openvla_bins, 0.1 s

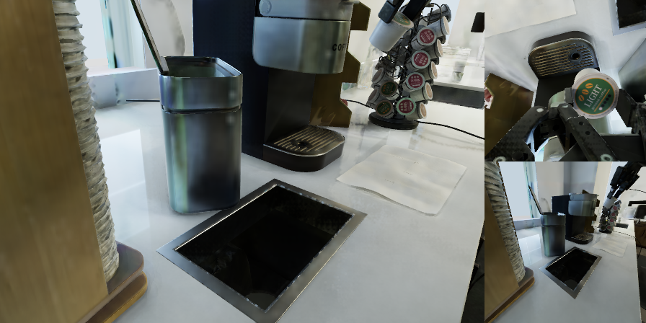R 228 -215 469, -27 61 75, -86 20 -47, 49. Camera 297, 4 -91 -42

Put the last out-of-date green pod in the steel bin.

115 128 126 127 117 119 112
